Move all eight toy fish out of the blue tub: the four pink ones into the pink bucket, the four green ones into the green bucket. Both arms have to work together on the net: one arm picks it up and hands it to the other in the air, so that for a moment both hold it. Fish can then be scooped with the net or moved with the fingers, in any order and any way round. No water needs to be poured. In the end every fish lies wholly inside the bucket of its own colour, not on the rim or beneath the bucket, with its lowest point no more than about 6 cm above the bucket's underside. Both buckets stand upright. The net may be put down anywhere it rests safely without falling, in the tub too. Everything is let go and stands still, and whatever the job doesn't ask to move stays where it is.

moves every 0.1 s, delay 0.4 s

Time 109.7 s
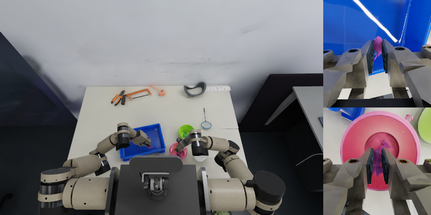C558 R519789351481598505578512561012e586745338 L471790360536593502591465524011e401756333

R499508501 L503508499
R499513501 L504511500
R500514500e499510492 L504513500
R500509500e497508493 L503509500
R499503499499500500514 L501503499500500499519e504504495
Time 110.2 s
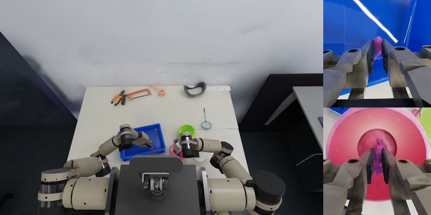C558 R519794351494600507579501562011e579745337 L473795360535593502591465524011e402759330

R500500500500500500510 L500500499500500499519e504503495
R500500500500500500506 L501500499499500500513
hold
hold
hold
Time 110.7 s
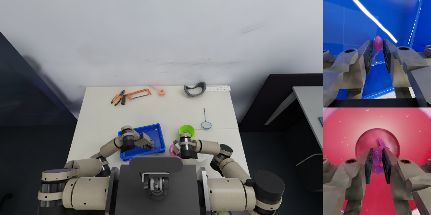C558 R518799351494600507579501562018e579748334 L475799360536593503590464524021e402761328

hold
R500493500 L497494501
R500486499 L493488502
R497473500501506504510 L485478507
R494462500502511508510 L478471512
R488461501502512509508 L475470516
R483462503502512509500 L473471518
